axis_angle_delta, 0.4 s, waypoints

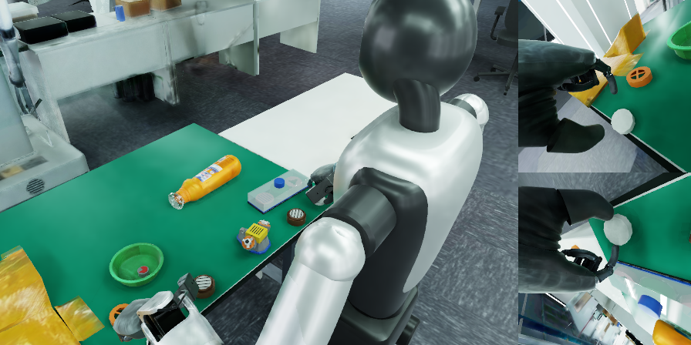R 346 -271 38, 0 0 -100, 100 -1 0, 39, tips 48 118 103, 38 143 135, 23 110 67, 1 114 69, -21 114 67. L 358 398 63, 0 0 -100, -90 -44 0, 56, tips 72 -101 127, 72 -142 140, 47 -101 73, 25 -111 71, 5 -114 70. Camera -179 653 886, 53 -62 -58, -76 -65 0

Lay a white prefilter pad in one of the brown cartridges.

right position: 0.1 -0.2 3.4; rotation: -0.67 -0.69 -0.28 0.4; gripper: 3.8
left position: 0.0 0.0 0.0; gripper: 6.0; thumb: 0.0 0.0 0.0; index: 0.0 0.0 0.0
